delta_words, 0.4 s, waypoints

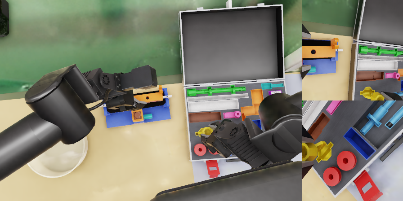R 167 798 31, -19 97 16, -66 0 -75, 28. L -33 762 134, 48 87 6, 14 -1 -99, 41. Camera 904, 0 99 15, 100 0 0

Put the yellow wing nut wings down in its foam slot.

R right 1 down 13 near 2 tipaway 0 close 28 L right 0 tipaway 0 open 1
